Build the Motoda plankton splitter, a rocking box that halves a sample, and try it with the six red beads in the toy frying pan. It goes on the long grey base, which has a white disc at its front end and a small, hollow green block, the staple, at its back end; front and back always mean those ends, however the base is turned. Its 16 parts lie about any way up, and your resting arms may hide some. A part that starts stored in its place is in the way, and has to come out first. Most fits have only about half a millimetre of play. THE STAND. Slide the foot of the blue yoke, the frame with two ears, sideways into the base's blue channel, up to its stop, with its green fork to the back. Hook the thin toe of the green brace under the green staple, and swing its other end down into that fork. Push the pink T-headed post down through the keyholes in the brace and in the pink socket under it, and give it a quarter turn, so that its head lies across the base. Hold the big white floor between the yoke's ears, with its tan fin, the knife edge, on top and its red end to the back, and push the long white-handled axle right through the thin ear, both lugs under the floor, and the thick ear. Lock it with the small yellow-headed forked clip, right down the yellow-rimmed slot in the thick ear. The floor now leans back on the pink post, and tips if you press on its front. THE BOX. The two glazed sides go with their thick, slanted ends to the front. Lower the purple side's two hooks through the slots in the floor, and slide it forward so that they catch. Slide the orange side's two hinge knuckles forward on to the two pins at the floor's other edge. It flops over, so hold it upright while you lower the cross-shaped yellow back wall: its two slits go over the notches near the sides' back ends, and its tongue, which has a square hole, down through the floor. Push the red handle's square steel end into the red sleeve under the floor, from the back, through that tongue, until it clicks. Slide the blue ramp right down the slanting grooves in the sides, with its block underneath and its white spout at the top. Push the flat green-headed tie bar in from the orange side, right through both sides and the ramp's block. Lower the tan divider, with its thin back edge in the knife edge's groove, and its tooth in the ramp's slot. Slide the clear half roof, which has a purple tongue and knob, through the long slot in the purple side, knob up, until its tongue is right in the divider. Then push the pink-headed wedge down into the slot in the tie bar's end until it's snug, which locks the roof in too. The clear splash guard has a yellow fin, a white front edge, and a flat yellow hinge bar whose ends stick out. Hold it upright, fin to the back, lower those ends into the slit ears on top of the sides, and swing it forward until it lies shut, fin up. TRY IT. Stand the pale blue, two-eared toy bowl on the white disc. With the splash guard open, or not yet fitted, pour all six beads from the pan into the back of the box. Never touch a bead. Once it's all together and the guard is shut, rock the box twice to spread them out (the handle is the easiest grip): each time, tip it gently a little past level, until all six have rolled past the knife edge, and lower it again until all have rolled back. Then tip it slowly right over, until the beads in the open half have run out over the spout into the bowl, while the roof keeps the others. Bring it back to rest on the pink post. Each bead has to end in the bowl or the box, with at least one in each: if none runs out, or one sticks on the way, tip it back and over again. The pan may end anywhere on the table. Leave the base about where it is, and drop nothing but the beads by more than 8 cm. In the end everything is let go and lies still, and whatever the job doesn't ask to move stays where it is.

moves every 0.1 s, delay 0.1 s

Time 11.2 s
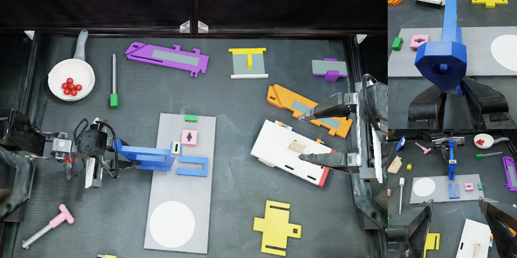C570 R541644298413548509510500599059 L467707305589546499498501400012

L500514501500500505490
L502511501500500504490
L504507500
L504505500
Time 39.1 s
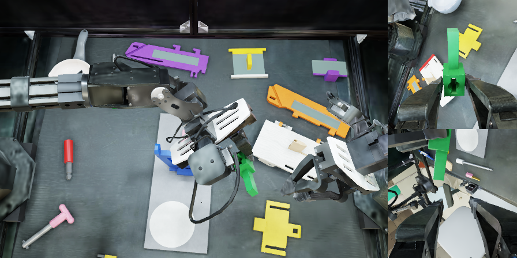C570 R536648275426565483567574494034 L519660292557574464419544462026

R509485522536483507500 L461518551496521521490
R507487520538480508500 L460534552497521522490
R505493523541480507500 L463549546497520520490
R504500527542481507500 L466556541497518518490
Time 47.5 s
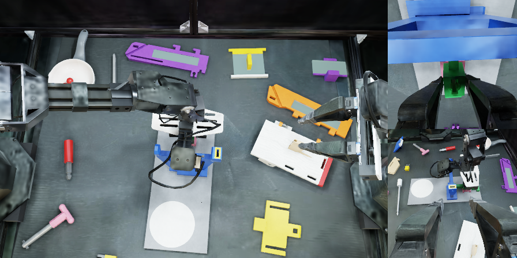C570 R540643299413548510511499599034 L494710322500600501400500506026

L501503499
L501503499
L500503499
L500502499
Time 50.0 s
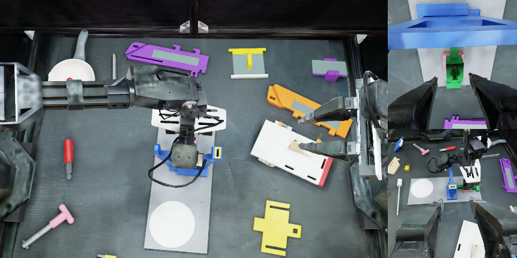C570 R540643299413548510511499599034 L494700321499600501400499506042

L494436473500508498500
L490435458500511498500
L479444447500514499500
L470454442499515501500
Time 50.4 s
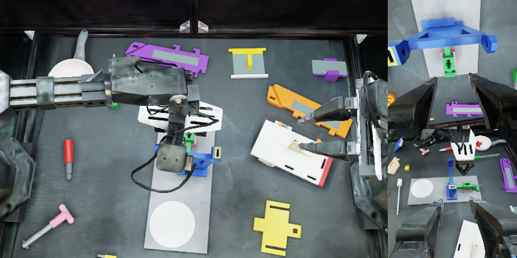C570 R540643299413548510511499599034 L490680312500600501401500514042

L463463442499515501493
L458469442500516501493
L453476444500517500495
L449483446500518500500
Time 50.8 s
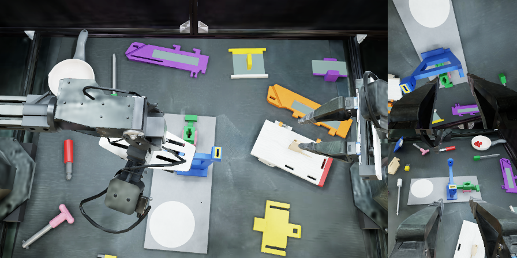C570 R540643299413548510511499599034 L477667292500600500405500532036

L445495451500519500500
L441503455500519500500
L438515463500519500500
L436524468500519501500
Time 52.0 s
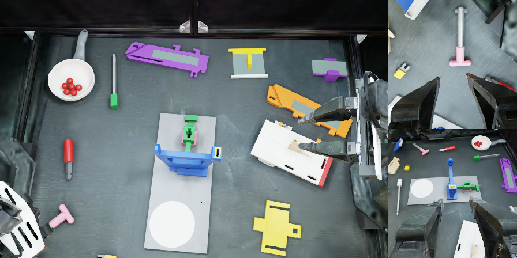C570 R540643299413548510511499599034 L419695267501600498437502578036

L493540504503502501500
L497531506504499501500
L499519505503499501500
L498512503502500502500
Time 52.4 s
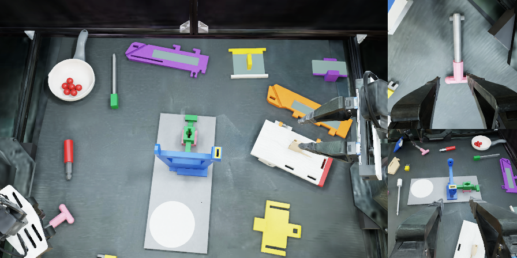C570 R540643299413548510511499599034 L417706268502600499438502579036

L498507502
L498506502502500502500
L498506502502500503500
L498506502502500503500
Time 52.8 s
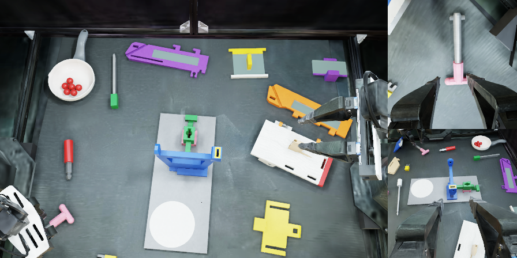C570 R540643299413548510511499599034 L417707268502600500438501579036

L498504501
hold
hold
hold
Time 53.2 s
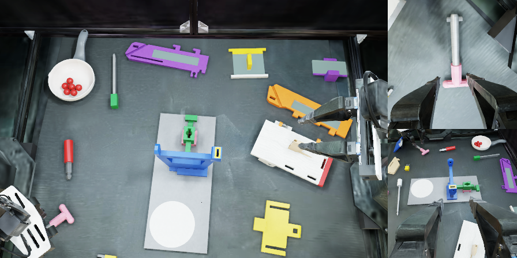C570 R540643299413548510511499599034 L417709269500600501438499579036

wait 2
L500506502
L500513504499499500500
L500518504
L499521504
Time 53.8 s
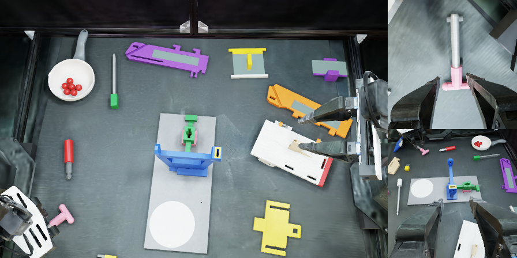C570 R540643299413548510511499599034 L417711269500600500438499578036

L499519502
L499517501
L499511502
L499505502
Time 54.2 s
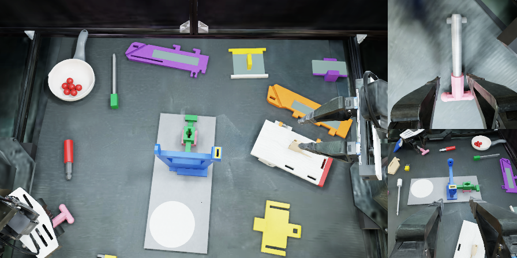C570 R540643299413548510511499599034 L417717269500600500437500578036

L499502502
L498501502
L498501502
L498501502
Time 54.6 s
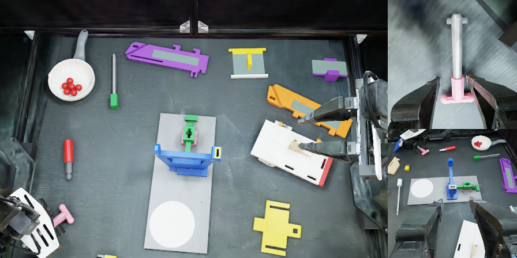C570 R540643299413548510511499599034 L417718270500600500437500578036

hold
hold
hold
L501499500499500500465
L501499500499500500465
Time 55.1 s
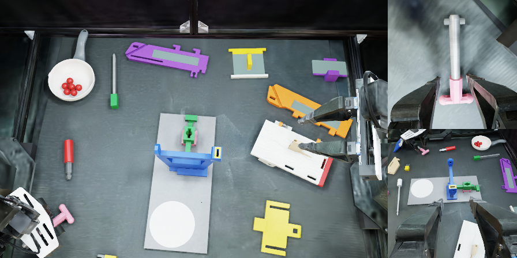C570 R540643299413548510511499599034 L417718270499600500437499578028

L500500500500500500480
L500500499500500500485
L500500499500500500485
L500500499500500500485
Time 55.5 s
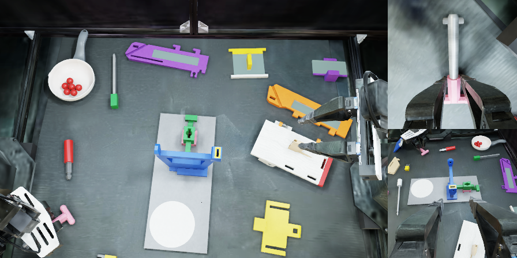C570 R540643299413548510511499599034 L417718270499600500437500578016

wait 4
R492499498504497500500 L505496497499500498490
R484499495507493499500 L509492494498499497490
R468498490516485497500 L509484495498500497490
R456495485522479496500 L507478496
R443494480527474495500 L510474497499501497490
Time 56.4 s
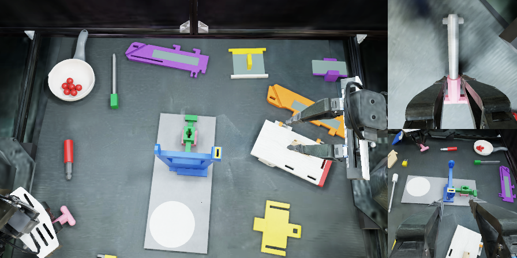C570 R534644298414550507499484599034 L418715269501600499437502578016

R434494478531471494500 L515472497498503495490
R430496476532469493500 L531466495496506488490
R429498476533468493500 L545460494494508482490
R428500476532469493500 L554454497494510478490
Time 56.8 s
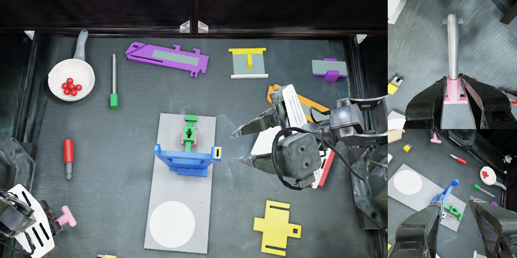C570 R511644292418557498462449578034 L424706268509600495442509581016

R427500476532470493500 L557449501495511475490
R429502477529472494500 L557445506498510473490
R432504478527474495500 L555442510500509472490
R444506482520481497500 L549441513502509473490
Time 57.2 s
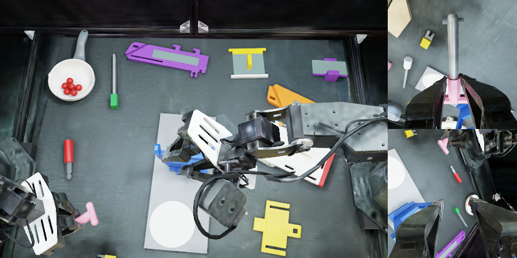C570 R485647286427568493434433533034 L442690268535593488459527587016

R454508484514486498500 L543441516503508475490
R468505487507492500500 L535446516503505478490
R478502489503496502500 L529450515503504480490
R489495491501499503500 L521461511503503485490
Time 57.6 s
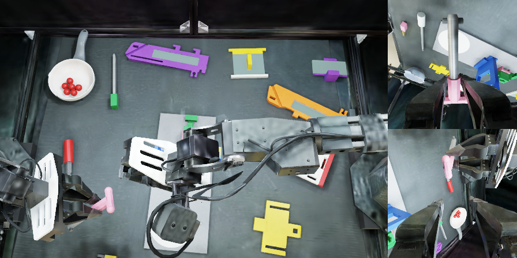C570 R469654283431572494427432512034 L454673273557581486476532592016

R495490492500499503500 L517468509503501488490
R499487493499499503500 L511478506501500492490
R500487494 L508485504500500495490
R501487494 L506490503500499497490
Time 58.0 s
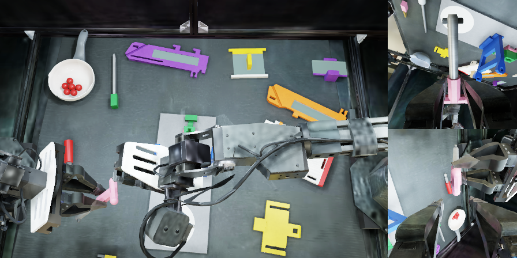C570 R467655283431572494428432510034 L458666275565575487482532593016

R501487494 L506491502
R501489495 L506491501
R501490496 L505491500
R501490498 L504494501
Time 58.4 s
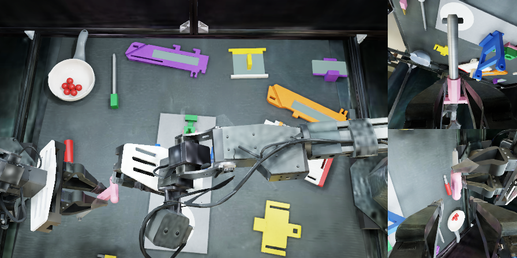C570 R467654281431572493428431510034 L459664276566574487483532593016

R501491500 L503496501
R501495500 L502498501
R501498500
hold
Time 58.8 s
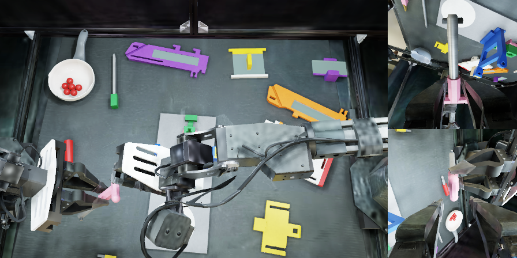C570 R467652281430571493429430510034 L460663276567573487483532593016

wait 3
R497505499
R494509498
R491513497501499500500
R488518497
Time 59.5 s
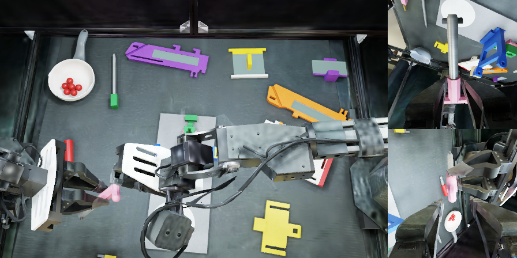C570 R467652281429570493430429510034 L460663276567573487483532593016

R488520498
R489520498501499500500
R492514499
R495512499
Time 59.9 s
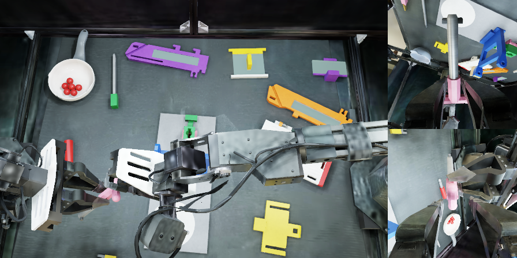C570 R464654280427568492431428510034 L460663276567573487483532593016

R498514500
R498514500501500497500
R498514500501500497500
R499514500500500497500
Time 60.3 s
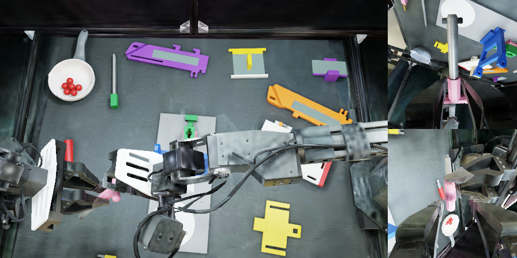C570 R463655280427568493432428509034 L460663276567573487483532593016

R499509501
R499504501
R500503501
hold
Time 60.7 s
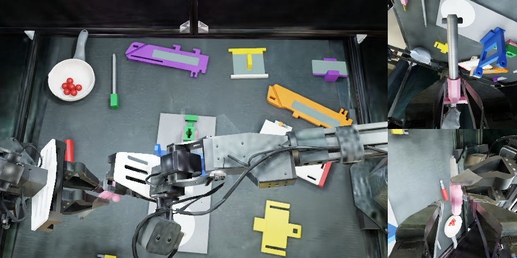C570 R463657279428569492430429509034 L460663276567573487483532593016

R497503501
R495505501
R496503501
R497498501
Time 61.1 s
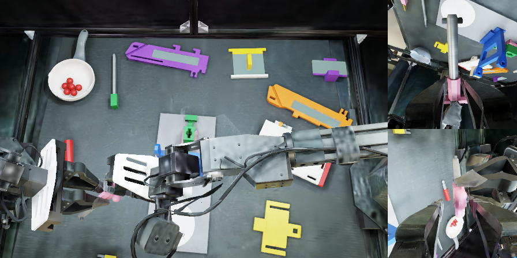C570 R462660279429570492429430509034 L460663276567573487482532593016

R498496501
R498496501
R498496501
R499497501
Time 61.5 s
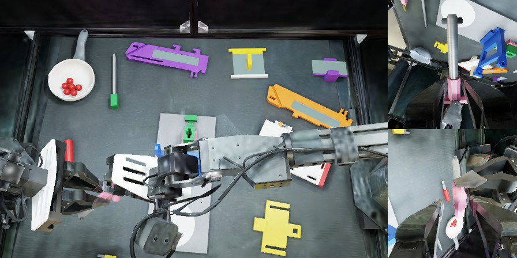C570 R462659279429570492429430509034 L460663276567573487482532593016

R499498501
R499498501
hold
hold
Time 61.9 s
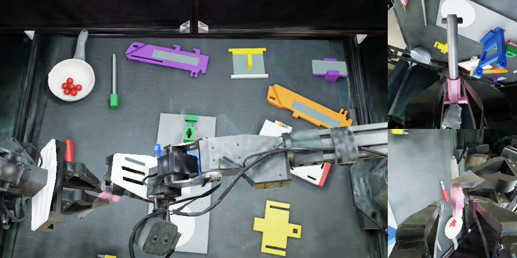C570 R462659279429570492430429509034 L460663276567573487482532593016

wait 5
R500500500501500500466
R500500500500500500466
R501500501500500500480
R501500501500500500485
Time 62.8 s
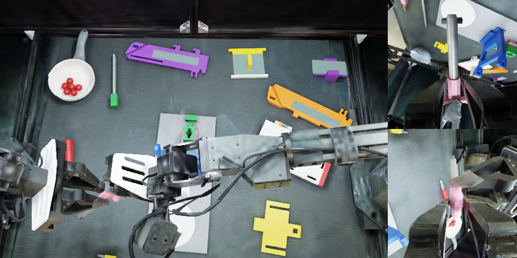C570 R461659279428569493430429509017 L460663276567573487482532593016

R501500500500500500484
R501500499500500500485
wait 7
L500500500500500500520
L500501500500500500520
L500500500500500500516
hold
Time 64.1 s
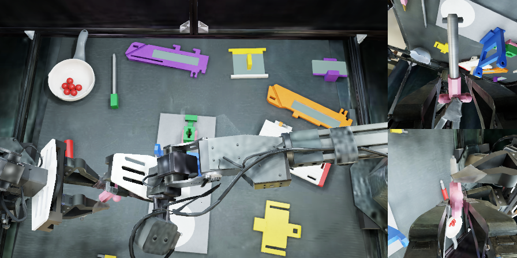C570 R462659280429570493430429509017 L460663276567573487482532593033

hold
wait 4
L498501496500501500500
L497502493500502501500
L491496495
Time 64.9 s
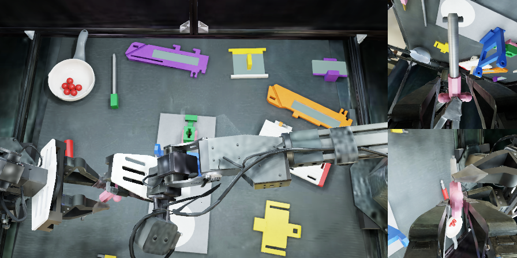C570 R462659280429570493430429509017 L460663276567573487482532593034

L486490497
R505493511501501497490 L479481501498499501500
R511488523502503494490 L476475502496498501500
R519480534505504489490 L476479508486489502500
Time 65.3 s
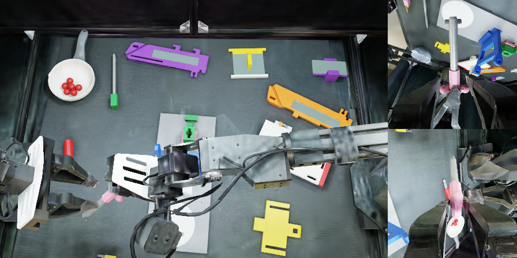C570 R463660280431572493427432509017 L454659276567573487482533593034

R524476541507504485490 L479488514478480503500
R532481550510504478490 L486492516470474502500
R537485555511505473490 L490494515467472501500
R541495560512506469490 L493497514463469502500
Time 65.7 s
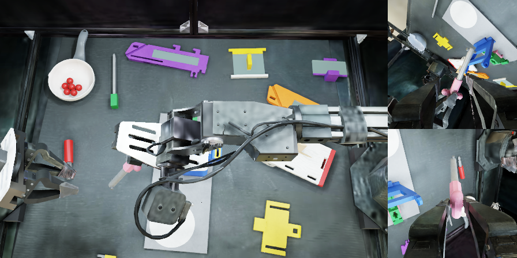C570 R473653294448586503415448508017 L448652281570569483461557572034

R543504562513506467490 L494498513461468502500
R540515557512505469490 L495498513459467501500
R536524553511505472490 L496499513459467501500
R526537542508503478490 L498500513458466501500
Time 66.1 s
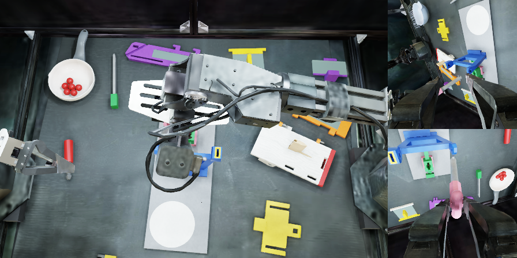C570 R489653314483597518402481509017 L446649286577561481442579517034

R518544533507502483490 L499501513459466501500
R510549521504501488490 L499502514460467501500
R506551513502500491490 L500502515461467501500
R501541502502498494490 L501503517461466501500
